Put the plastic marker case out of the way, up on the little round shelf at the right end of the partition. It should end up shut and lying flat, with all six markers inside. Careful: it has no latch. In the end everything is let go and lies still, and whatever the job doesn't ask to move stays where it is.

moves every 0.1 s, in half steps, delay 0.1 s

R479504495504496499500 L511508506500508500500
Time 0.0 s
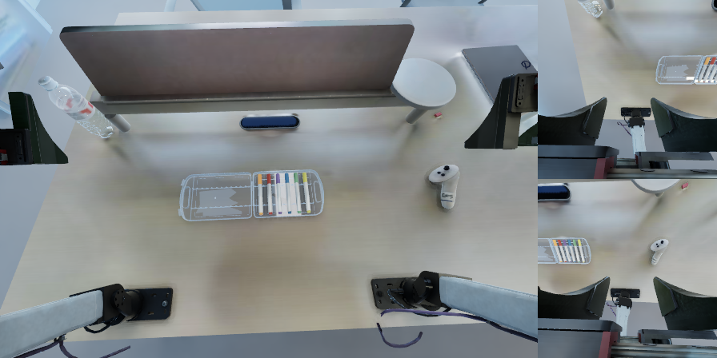C569 R602581303497587549600500505087 L401584299497590544600502504087

R456510491509492495500 L522518512501514499500
R434514485516490493500 L536530518501524499500
R421504480524490491500 L547532521503530497500
R426498482530492491500 L553526524507534496500
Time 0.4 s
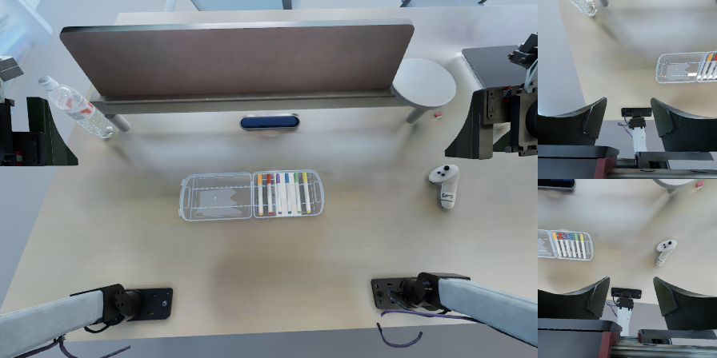C569 R594585301494588548599500513087 L404588300499591541600501498087

R456492494526500492500 L540510520510526496500
R459498500526504492500 L540510520513526496500
R452504501526502492500 L543512520513528496500
R432510492527496491500 L553520519511534495500
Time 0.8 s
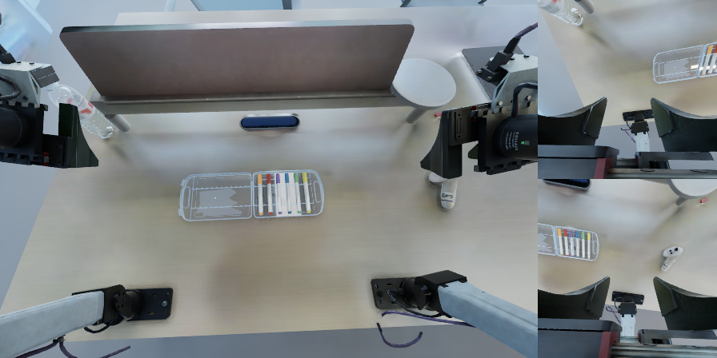C569 R583587298493583555598494521087 L409593303505591541599501486087

R449498495527500494500 L545510516511530495500
R453496500530504494500 L543510517511530495500
R450500500531504495500 L543510517513532493500
R435508492531500495500 L549518517510536493500
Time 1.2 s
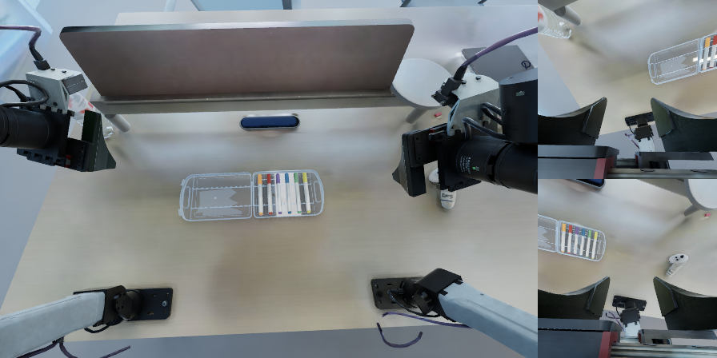C569 R571591295492579560595488529087 L414598306512590541596500473087

R452500498528504498500 L543512514510530493500
R453498503530506500495 L545512516510530493500
R448500503531504498495 L545518516510532493500
R435508495533500497500 L549524517507536493500
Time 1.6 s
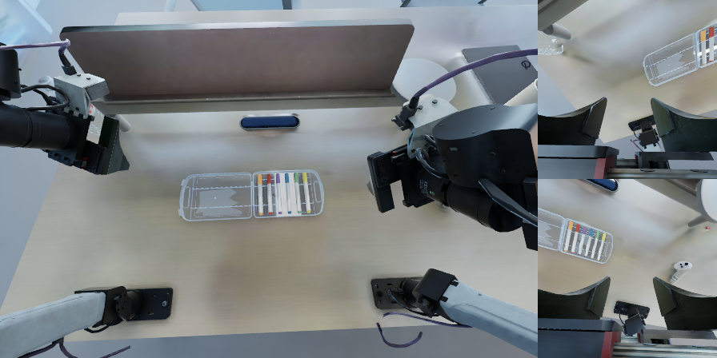C569 R560595292490574566592482534084 L419602308519589541592499461087

R450502500528502498500 L541518514507530493500
R450504505528504498500 L542520516507532493490
R442510505528504498500 L543530517504534493490
R428520496528498495500 L548536516504536493494
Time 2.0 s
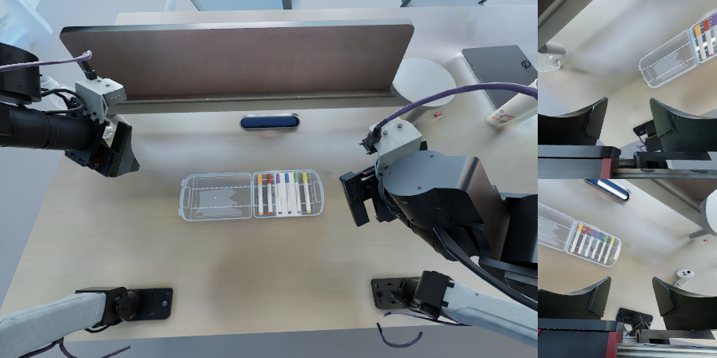C569 R550598289487568573589475538083 L424605310525588540586499449080

R445514502526500498500 L542530516503532492500
R446510504528502498500 L541530514503532492494
R440510504530500500500 L542530516503534492494
R427518495530496497500 L546538514503536492500
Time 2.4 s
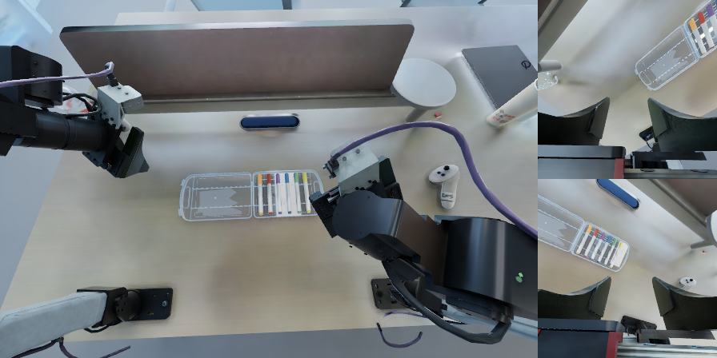C569 R539602287485562577585469542083 L428610312531587538579498438074

R442514500526498498500 L542532510502532493500
R442512500527498499500 L539532510502532493493
R439510499530496500500 L539532510503534492493
R427518495531492495500 L544538509503536492500
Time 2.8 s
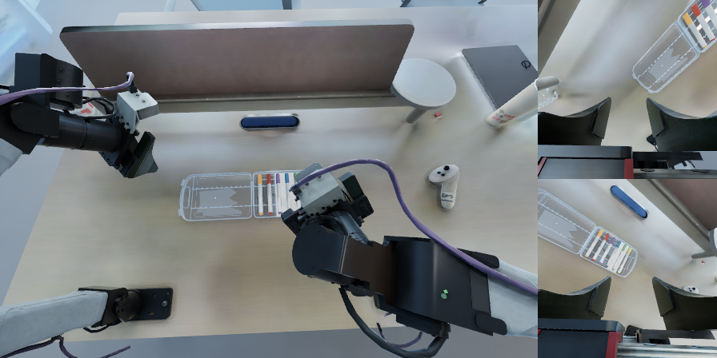C569 R528607284481555581581463545083 L432614313537586534570498428067

R442514497527494494500 L539534504502532493500
R442512500530494494500 L539530504502534493493
R438510498530492494500 L538532505502534493493
R428518493533490491500 L541538506500536492500
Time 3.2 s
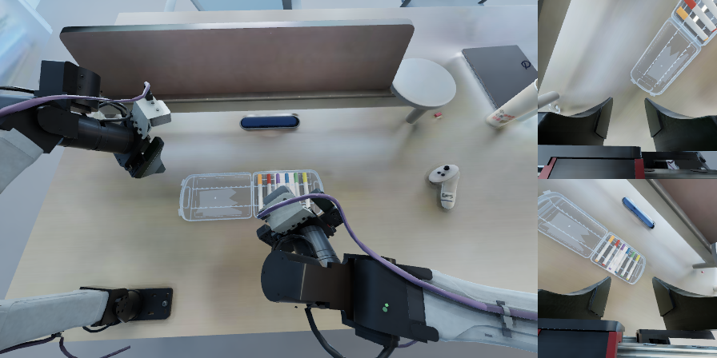C569 R519612282477550584578457546083 L435618315542586530561499421063

R444514495529492492500 L537534501500532492500
R442514497530492494495 L538534500500532492494
R439512497531490493495 L538534500502534490494
R425518493534488493500 L541540500500538489500
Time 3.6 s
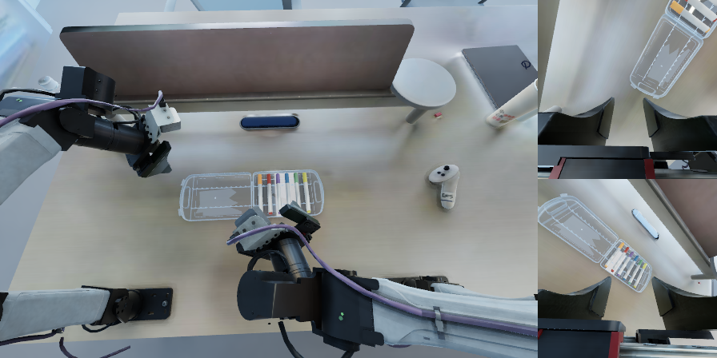C569 R506617280472541587571449548080 L439624316546585525548499412055

R442516494529490492500 L535536497499532490500
R442512494531490493500 L538536497499534490494
R438508495533488494500 L541538497499536490494
R425518490536486491500 L544544497499540487500
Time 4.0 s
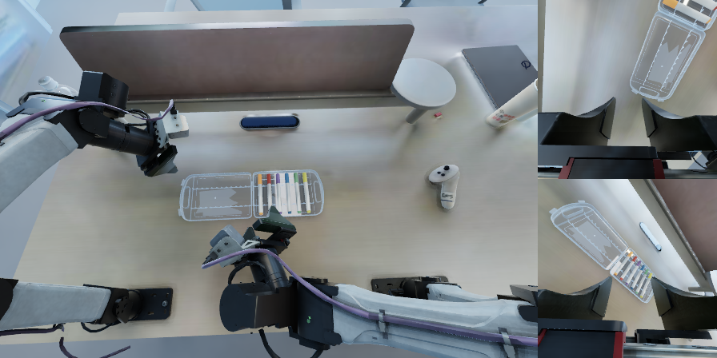C569 R496623278465533588564440548078 L442629317551584519536499407050

R449512493526490492500 L537534496498530489500
R448510494527490494500 L535528497500532489494
R439506494530488497500 L538528497502534487494
R428518491531484495500 L541534497500538486500
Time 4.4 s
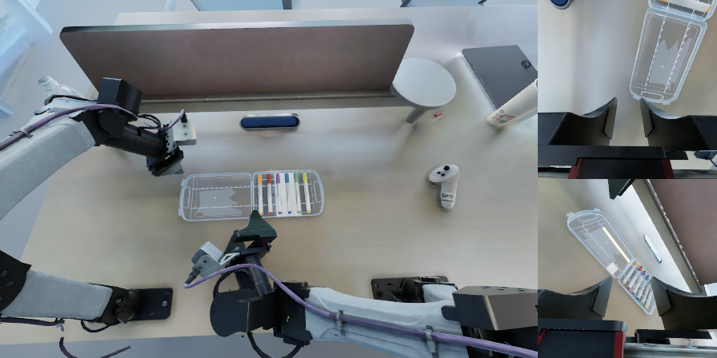C569 R486628277459525588557432546078 L444635318554583512523499403044

R427522489526488495495 L541544494499532487500
R430506492518492499495 L538542494499524490500
R429490495512496507500 L536536494499518490500
R439488494508496509500 L532538487496514490500
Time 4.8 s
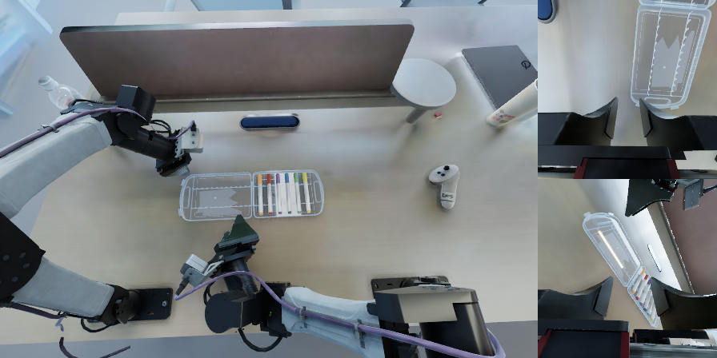C569 R477636276454519587548423542074 L448641319557582506510500401042

R452498493507496504500 L526538484493510490500
R462504492 L525534482492508491500
R468504492 L525526482493508493500
R478488494503500506500 L516506482495506494500
